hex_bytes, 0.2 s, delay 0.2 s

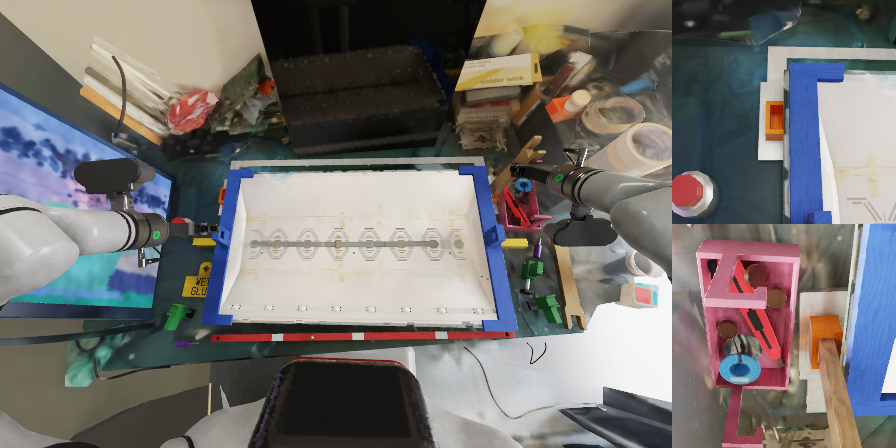R 383 572 342, 2 76 65, -100 0 3, 14. L -328 547 200, 1 94 34, 100 0 -2, 53. Camera 750, -6 94 35, 100 6 0

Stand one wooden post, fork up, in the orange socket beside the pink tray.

800800800800800800638800800800800800800330
